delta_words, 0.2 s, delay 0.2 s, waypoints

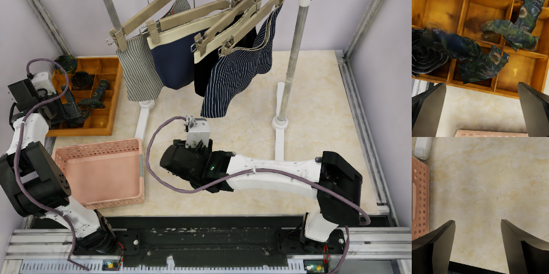R -81 800 370, -24 62 75, 97 21 13, 56. L -505 820 560, -12 66 74, 97 -7 22, 86. Camera 955, -3 87 48, 100 4 0

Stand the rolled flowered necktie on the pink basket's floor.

R up 4 tipleft 1 open 1 L left 10 up 10 away 70 tipaway 3 ccw 2 tipleft 3 open 1
